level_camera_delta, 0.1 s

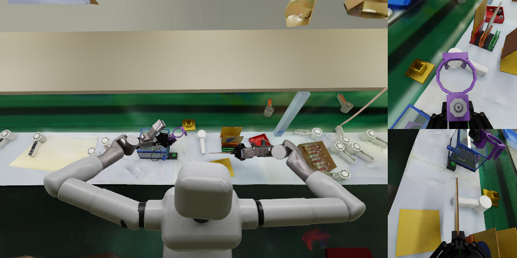R 205 1061 498, -77 59 25, -5 -44 90, 3. L -126 1063 581, 70 57 42, 51 0 -86, 30. Camera 1234, 0 85 52, 100 0 0

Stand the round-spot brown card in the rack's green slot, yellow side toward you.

R521492530484503497497 L500500500500500500470
